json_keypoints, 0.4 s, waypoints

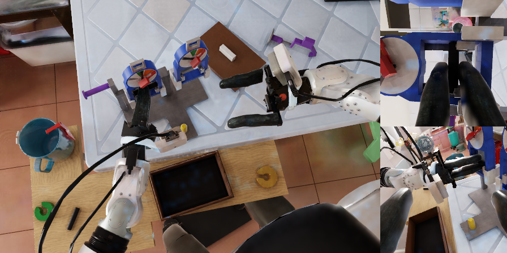R 242 -103 202, 42 90 -9, 84 -43 -34, 74. L 355 4 156, 77 -64 1, 1 0 -100, 9. Camera 141 43 680, 21 -13 -97, -54 -84 0
{"right": {"points": [191.1, -211.3, 212.9, 202.4, -83.0, 217.2, 281.2, -123.3, 185.8]}, "left": {"points": [262.0, 80.3, 155.3, 354.8, 4.0, 141.6, 354.5, 4.0, 170.9]}}

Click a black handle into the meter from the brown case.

{"right": {"points": [190.9, -211.0, 213.3, 201.6, -82.4, 217.7, 281.6, -123.3, 185.7]}, "left": {"points": [260.8, 81.9, 156.2, 353.8, 6.7, 142.0, 354.3, 6.2, 162.0]}}
